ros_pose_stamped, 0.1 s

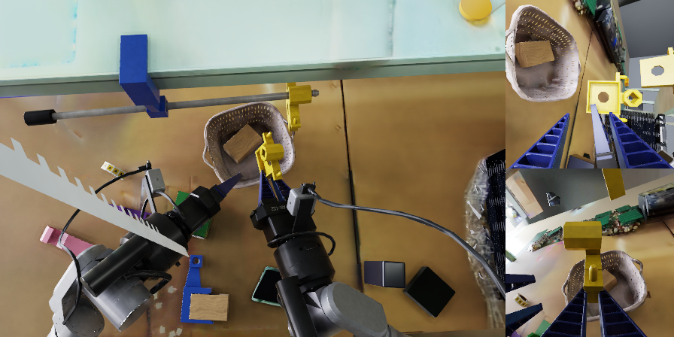R 423 -27 190, 91 30 -27, 20 -92 -35, 16. L 401 42 214, 68 -59 -43, 20 -42 89, 54. Camera 253 2 924, 24 0 -97, 0 -100 0
right_pose: {position: {x: 0.4228, y: -0.0267, z: 0.1896}, orientation: {x: -0.797, y: 0.020, z: -0.569, w: 0.202}}
right_gripper: {position: 0.0156}
left_pose: {position: {x: 0.4008, y: 0.0422, z: 0.2145}, orientation: {x: 0.798, y: 0.278, z: 0.266, w: 0.463}}
left_gripper: {position: 0.0535}

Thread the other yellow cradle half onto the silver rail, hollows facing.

right_pose: {position: {x: 0.4114, y: -0.0581, z: 0.1858}, orientation: {x: -0.791, y: 0.022, z: -0.589, w: 0.165}}
right_gripper: {position: 0.0000}
left_pose: {position: {x: 0.3954, y: 0.0670, z: 0.2054}, orientation: {x: 0.816, y: 0.296, z: 0.268, w: 0.419}}
left_gripper: {position: 0.0401}
